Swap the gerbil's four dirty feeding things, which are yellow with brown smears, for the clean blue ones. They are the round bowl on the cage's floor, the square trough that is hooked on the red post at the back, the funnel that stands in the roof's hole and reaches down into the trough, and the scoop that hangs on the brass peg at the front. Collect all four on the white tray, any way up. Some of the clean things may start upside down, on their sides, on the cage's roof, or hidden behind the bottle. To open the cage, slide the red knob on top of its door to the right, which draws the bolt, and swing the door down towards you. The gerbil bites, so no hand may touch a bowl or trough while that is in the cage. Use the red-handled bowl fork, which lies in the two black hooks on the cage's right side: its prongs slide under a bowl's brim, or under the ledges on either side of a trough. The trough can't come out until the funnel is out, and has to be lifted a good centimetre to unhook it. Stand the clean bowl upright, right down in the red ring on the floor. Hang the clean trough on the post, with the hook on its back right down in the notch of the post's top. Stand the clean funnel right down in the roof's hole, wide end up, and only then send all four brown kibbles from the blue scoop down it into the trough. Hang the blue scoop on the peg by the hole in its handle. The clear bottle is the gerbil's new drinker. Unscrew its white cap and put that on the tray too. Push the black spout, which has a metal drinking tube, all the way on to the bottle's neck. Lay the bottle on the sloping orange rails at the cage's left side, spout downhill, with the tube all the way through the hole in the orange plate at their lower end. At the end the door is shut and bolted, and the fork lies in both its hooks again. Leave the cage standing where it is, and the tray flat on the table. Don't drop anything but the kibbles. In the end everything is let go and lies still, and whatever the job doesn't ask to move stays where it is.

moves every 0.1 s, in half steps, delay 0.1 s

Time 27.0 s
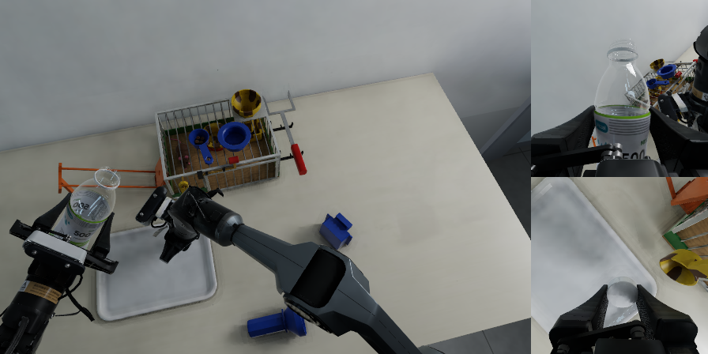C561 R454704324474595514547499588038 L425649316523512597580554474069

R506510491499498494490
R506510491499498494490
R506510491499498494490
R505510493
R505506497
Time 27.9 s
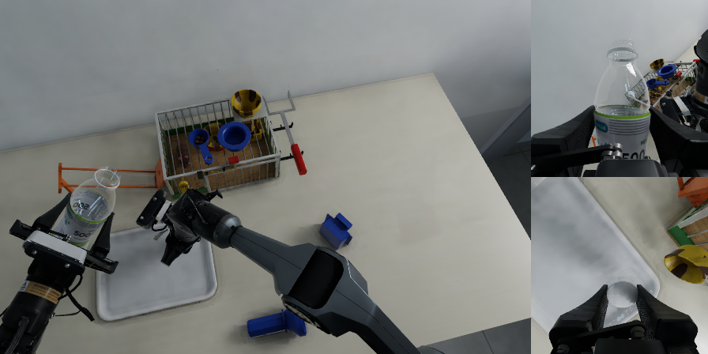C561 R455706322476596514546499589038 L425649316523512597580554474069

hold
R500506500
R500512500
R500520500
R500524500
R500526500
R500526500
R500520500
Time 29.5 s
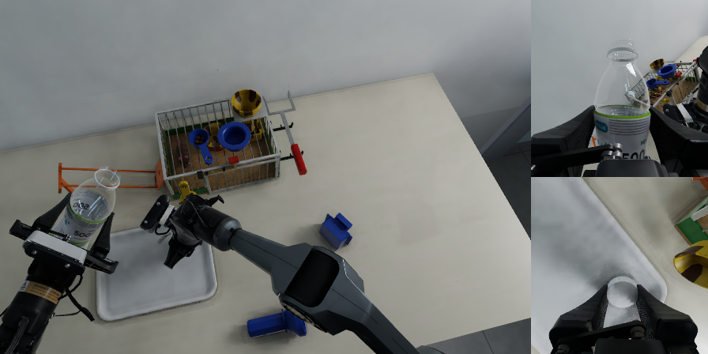C561 R455712323477596514546498589038 L425649316523512597580554474069

R500504500502500502515
R500500500502500502509
hold
hold
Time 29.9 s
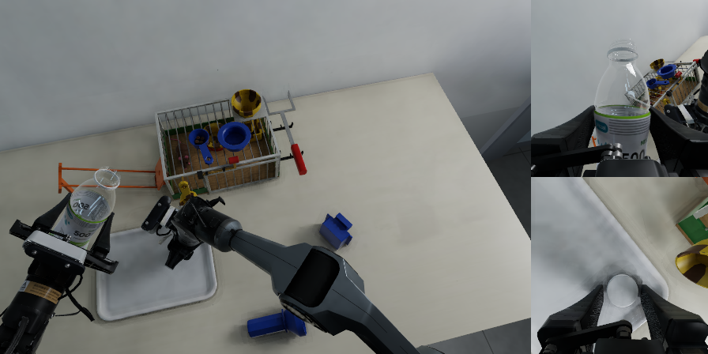C561 R455713323476596515546498589052 L425649316523512597580554474069

hold
hold
hold
hold
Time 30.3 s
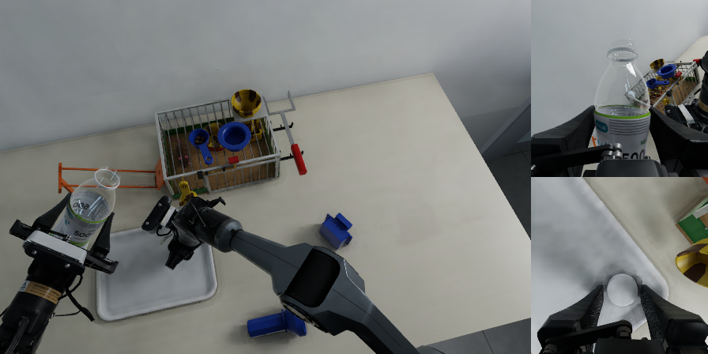C561 R455713323476596515546498589052 L425649316523512597580554474069

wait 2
R502486498 L502490513500500498490
R505474497 L504480523501502496490
R514446489 L508454552502502488490
R524424480498502498500 L514436576502504480490
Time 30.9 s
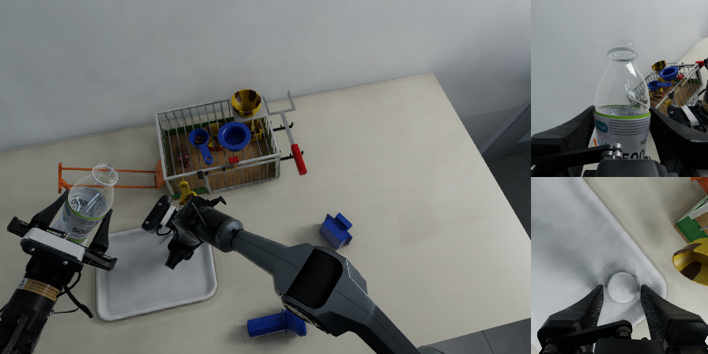C561 R456710322475596515546498589052 L425646318522510597581554476069

R536442460489508496500 L521434579500506478490
R543468443482514497500 L525440570500506478490
R548494430476518495500 L528448564500506478490
R535506446480514496500 L522470545499504485490
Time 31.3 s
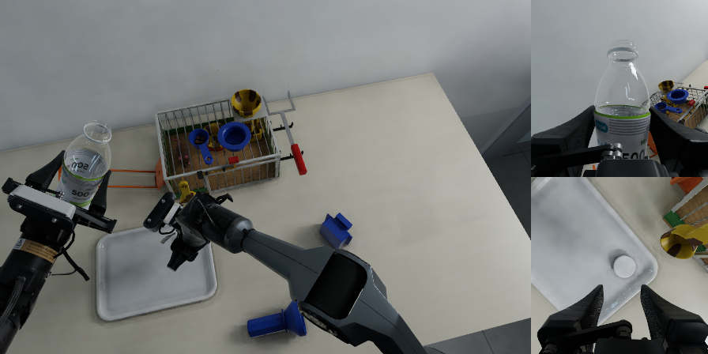C561 R462701317477597512550501587052 L427633330525503597586545476069

R538498450482514499500 L525468541499506484490
R547488448482516501500 L528458544499508482490
R556482440482518501500 L535446551500510478490
R538486460487516502500 L527462538499508484490
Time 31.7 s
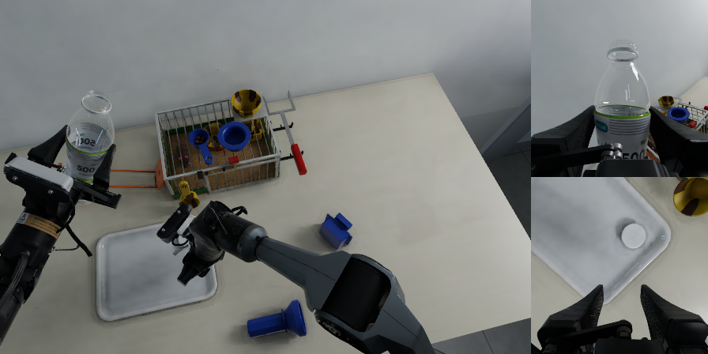C561 R470700307480598504557508582052 L431625337528498596590536475069

R542480469491514502500 L534464535499510484490
R552474473493514503500 L542462538500512480490
R565470470495516503500 L551452544501514476490
R546478482495514503500 L539468532499510482490
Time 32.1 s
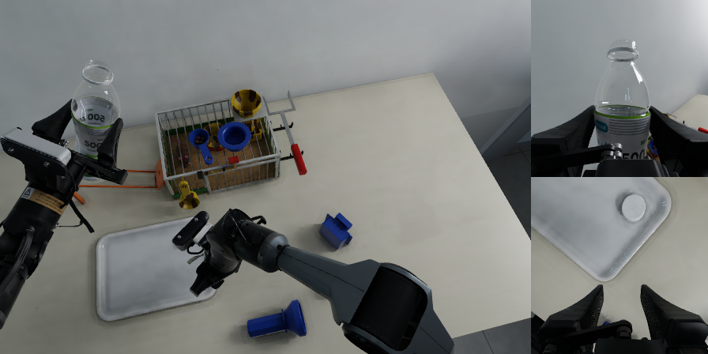C561 R478696301481598501562511578052 L436617343532493594592526471069

R549476489499510504505 L546472527499512484490
R559472491502510502505 L554474529497514481490
R572468487502510502500 L565468533498518479490
R552478494502508502500 L550480526497514485490
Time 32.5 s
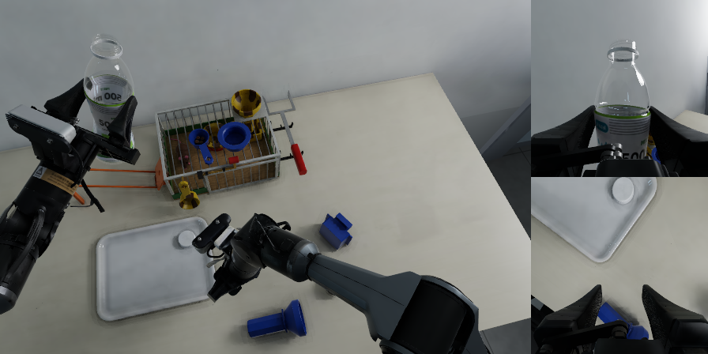C561 R489690297479598502566512574056 L445609348539486591592515463069

R555482498504504501500 L557490523496516487490
R565482500507504497500 L569496523494518487490
R580478499507502495500 L585496524495522485490
R558484503507502495500 L566498519496518489490
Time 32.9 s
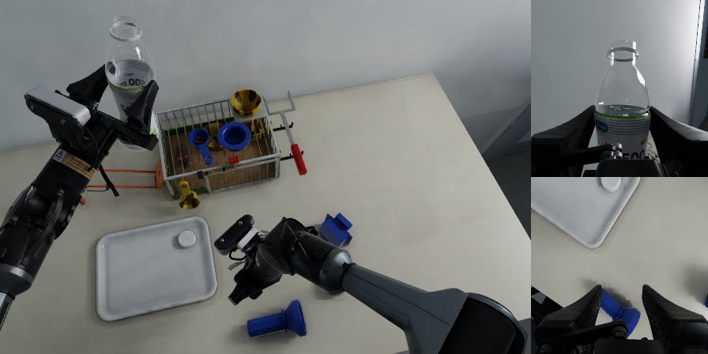C561 R498687296479598505568511573056 L454606351544484588590508456069

R565492502503500493500 L568508515495518493490
R575500500502500488500 L577516515495520495490
R592502499501502484500 L587522515495522495490
R569502501500502488500 L570520509496518497490
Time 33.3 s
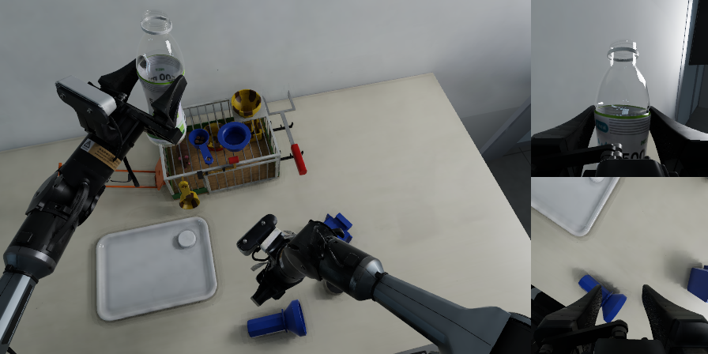C561 R510685295483598509569506572056 L466607354553483583585502447069

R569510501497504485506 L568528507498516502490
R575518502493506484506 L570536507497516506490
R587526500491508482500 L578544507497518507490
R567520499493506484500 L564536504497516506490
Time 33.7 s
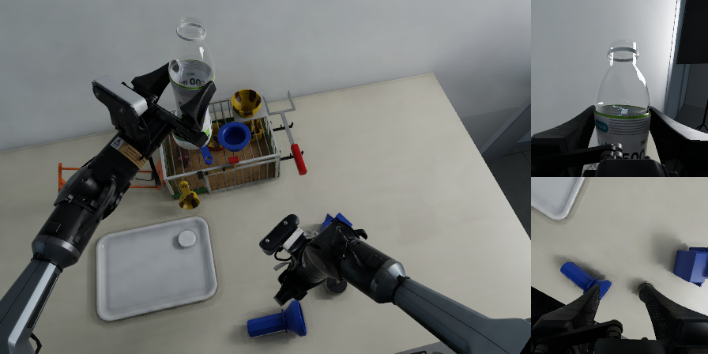C561 R520686296489599508571503570061 L475611354558485580581501441069

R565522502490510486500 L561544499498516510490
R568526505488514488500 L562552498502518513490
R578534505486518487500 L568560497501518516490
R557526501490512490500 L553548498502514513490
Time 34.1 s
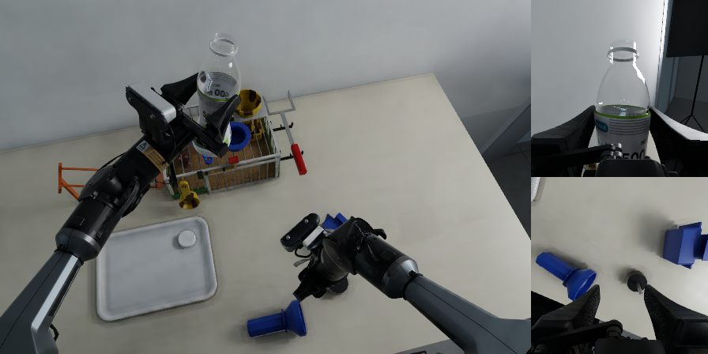C561 R530689297495600504576501565061 L484619354566489575575504434069

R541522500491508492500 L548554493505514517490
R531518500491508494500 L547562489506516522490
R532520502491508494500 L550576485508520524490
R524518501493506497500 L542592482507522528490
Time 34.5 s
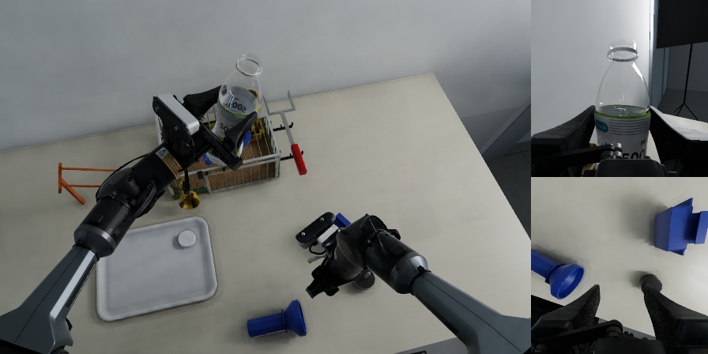C561 R537692297498600502580501560061 L491627353572493569569511429069

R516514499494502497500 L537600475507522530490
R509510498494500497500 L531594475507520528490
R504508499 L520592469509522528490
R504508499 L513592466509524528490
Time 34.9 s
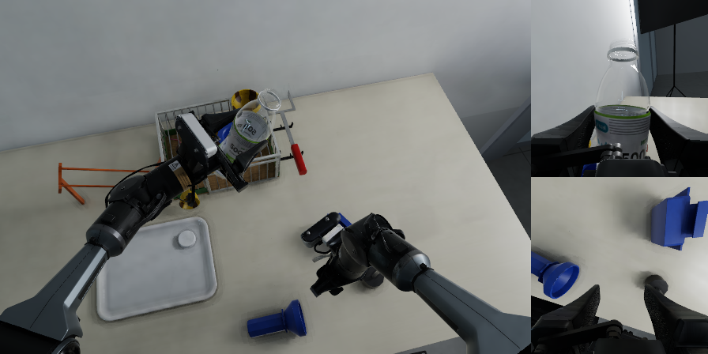C561 R539693297499600500581501559061 L496640349580501560558523422069

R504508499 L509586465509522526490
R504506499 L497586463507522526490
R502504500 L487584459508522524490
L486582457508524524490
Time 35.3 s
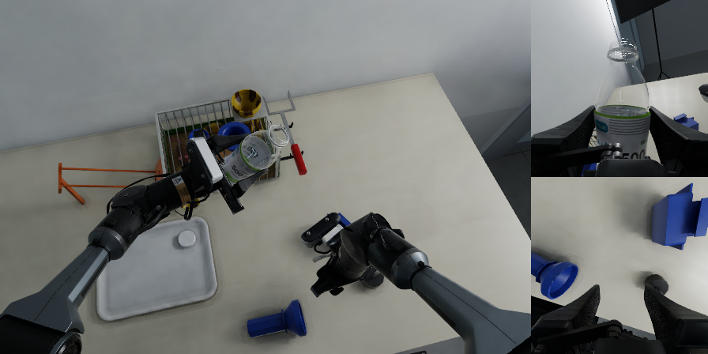C561 R539694297500600499581501559061 L496653342587511549542536417069

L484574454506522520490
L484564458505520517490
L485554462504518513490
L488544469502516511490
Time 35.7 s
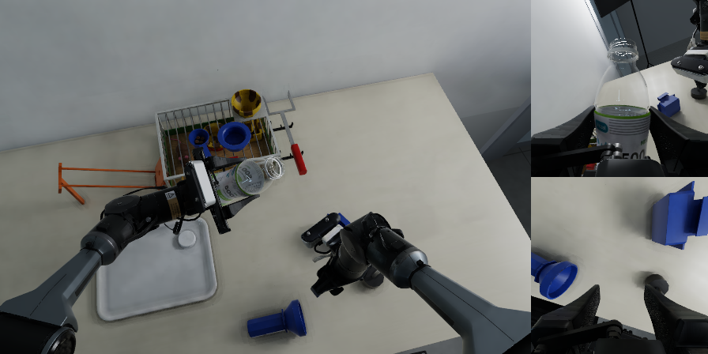C561 R539694297500600498581501559061 L493662336590516540530542415069

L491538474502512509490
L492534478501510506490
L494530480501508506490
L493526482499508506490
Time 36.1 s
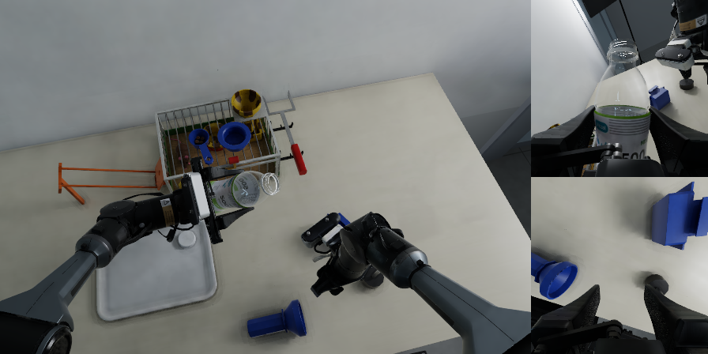C561 R539694297500600498581501559061 L492665332592519535524545414069

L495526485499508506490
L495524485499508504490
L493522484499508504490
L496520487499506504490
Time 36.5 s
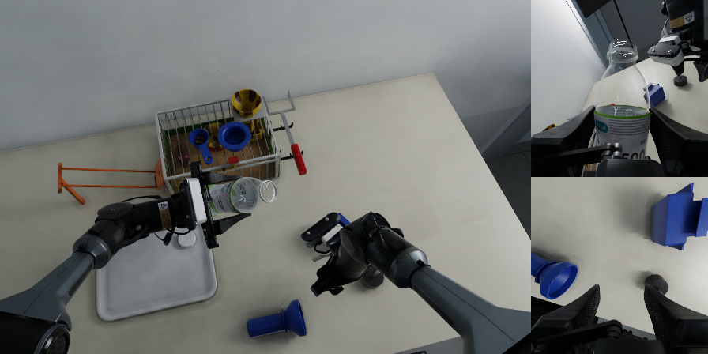C561 R539694297500600498581501559061 L490667330593520532520546413069

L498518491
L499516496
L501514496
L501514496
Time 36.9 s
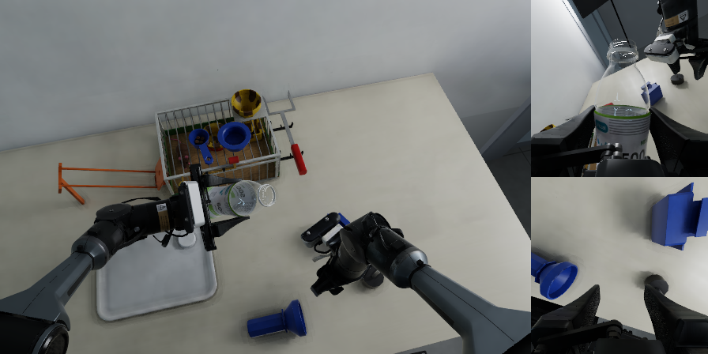C561 R539694297500600498581501559061 L490668329593521531518547413069

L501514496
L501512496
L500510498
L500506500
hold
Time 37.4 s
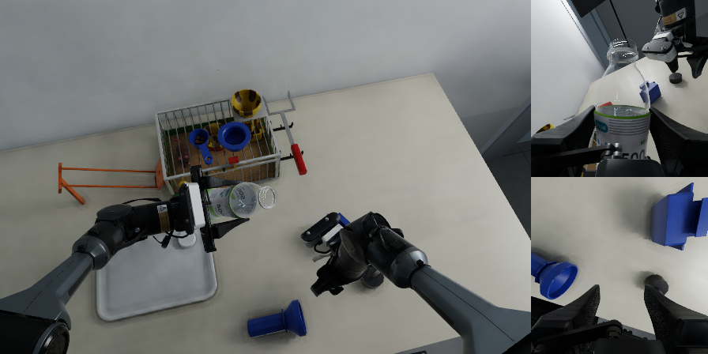C561 R539694297500600498581501559061 L490669328593522530517546413069

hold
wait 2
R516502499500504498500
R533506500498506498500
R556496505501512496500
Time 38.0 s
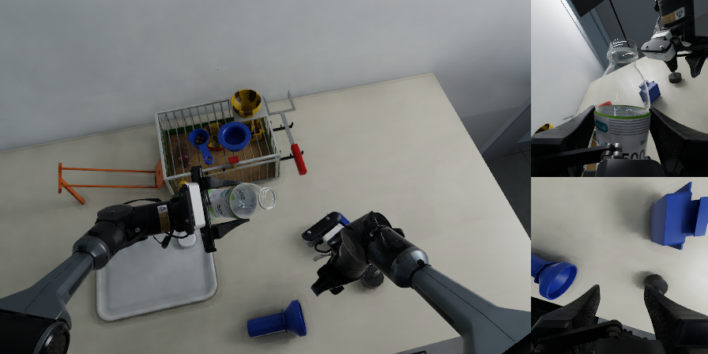C561 R540694297500600498582501558061 L490670328593522530517546413069

R570486507503512496500
R570480509505512497500
R552482504505508497500
R545492498502512498500
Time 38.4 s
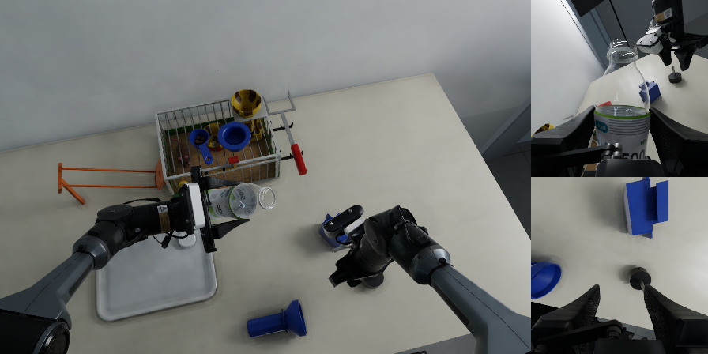C561 R550692300500600500586500551061 L490670328593522530517546413069

R539498497500514500500
R537502497498514500500
R529502497500512500500
R523502496500510500500
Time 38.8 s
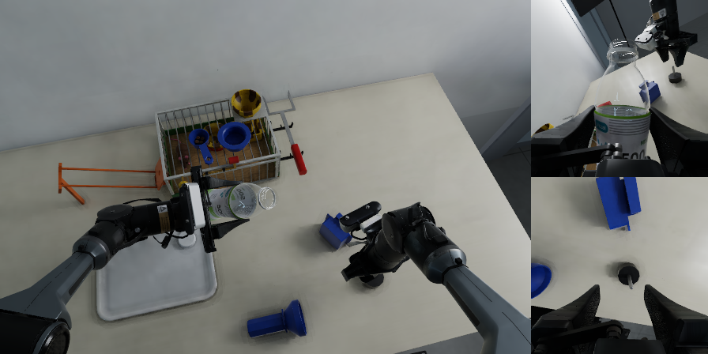C561 R556692301500600501590499544061 L490670328593522530517546413069

R521502496500508500500
R517506495500508502500
R514512492498508502500
R510516492498510502500
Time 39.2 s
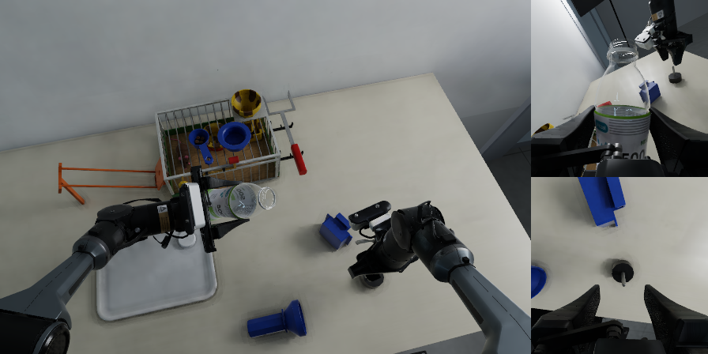C561 R559692301501600500592500539061 L490670328593522530517546413069

R505512493500506502500
R501510494
R499506496
R497504495
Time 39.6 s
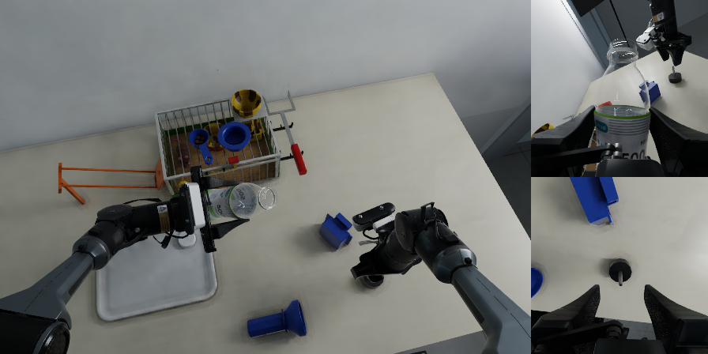C561 R561693301500600500593500537061 L490670328593522530517546413069

R497504495
R497504495
R499504496
R498502498
hold
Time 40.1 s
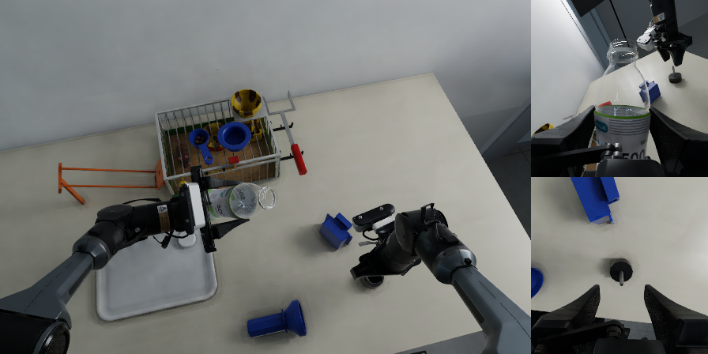C561 R561694300500600500593500537061 L490670328593522530517546413069

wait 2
R500506500
R500512500
R500526500
R500538500
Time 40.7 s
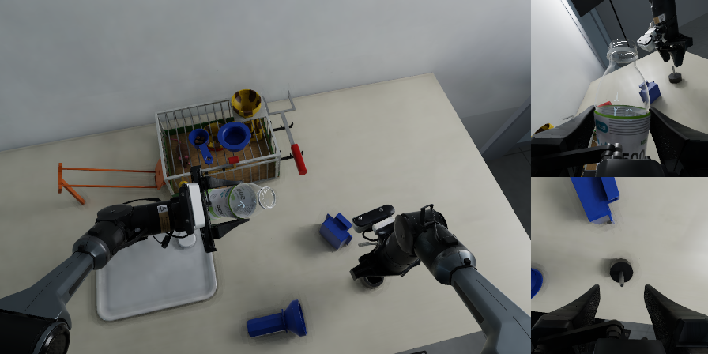C561 R560695300500600500593500537061 L490669328593522530517546413069

R500548500
R500552500
R500552502
R500548502
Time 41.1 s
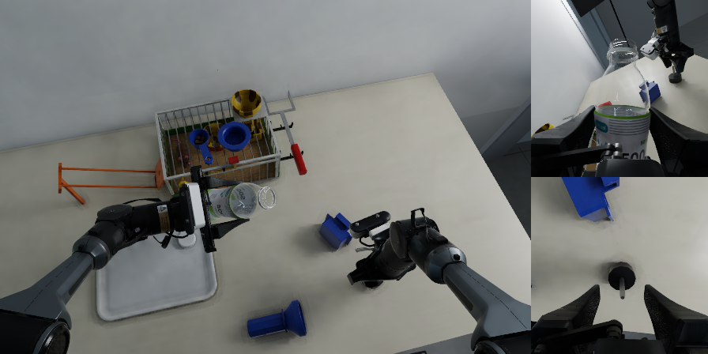C561 R561703300500600499593500537061 L490670328593522530517546413069

R500538502
R500530502
R500524502
R500522500
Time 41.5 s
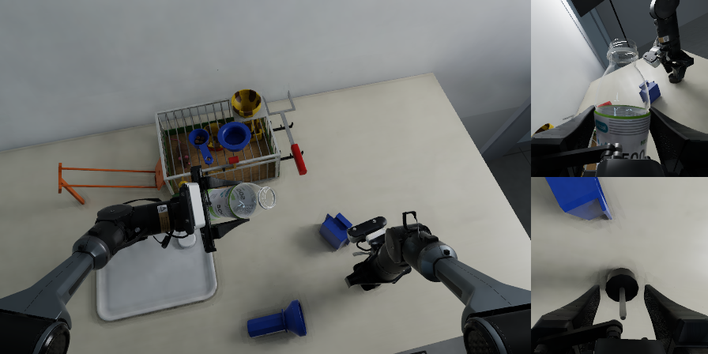C561 R561709300500600500593500537061 L490670328593522530517546413069

R500520500
R500518500
R500518500
R500518500
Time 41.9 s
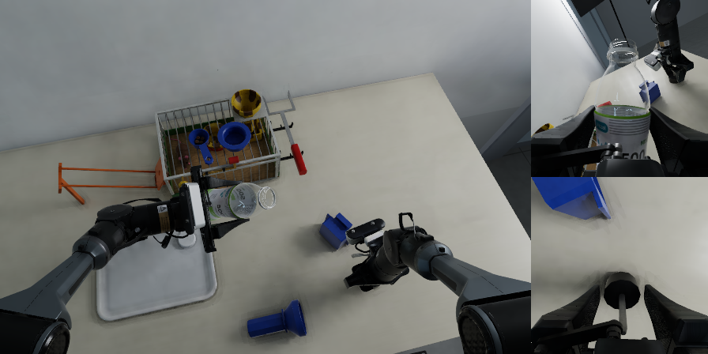C561 R561712300500600500593500537061 L490670328593522530517546413069

R500512498
R500506498
hold
hold
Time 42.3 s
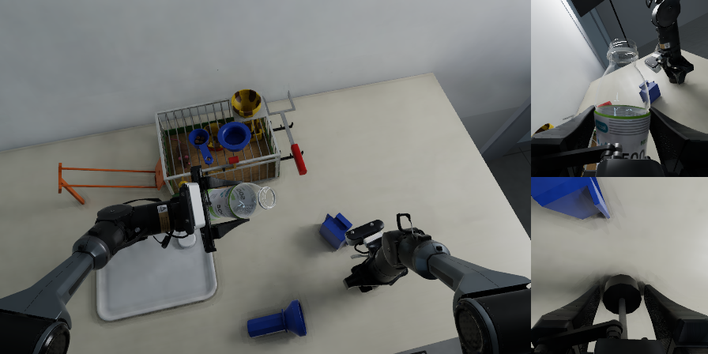C561 R561713300500600500593500536061 L490670328593522530517546413069

R500502498498500500469
R500502498498500500469
R500502498498500500483
R500500500500500500485
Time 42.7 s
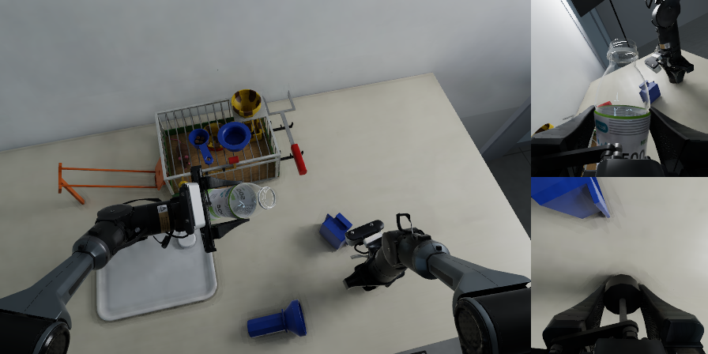C561 R561714300500600500593500536046 L490670328593522530517546413069

R500500500500500500485
R500500500500500500485
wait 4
R500488500
R500474500
R490446510501508504490
R479420523507514507490
R461412543513524515490
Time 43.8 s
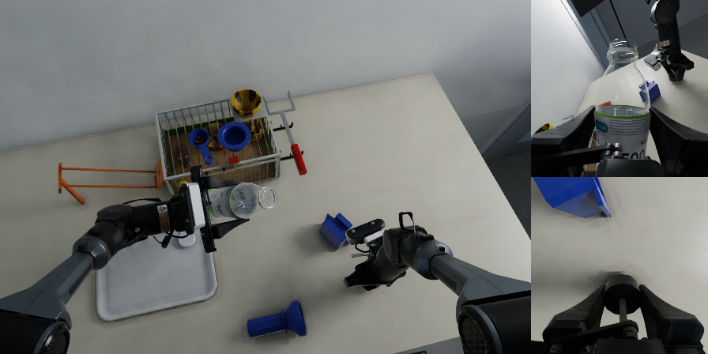C561 R560710300499600499594501535046 L490670328593522530517546413069

R444416557517532519490
R433414565519536526490
R426410567521536530490
R422400565520534532490
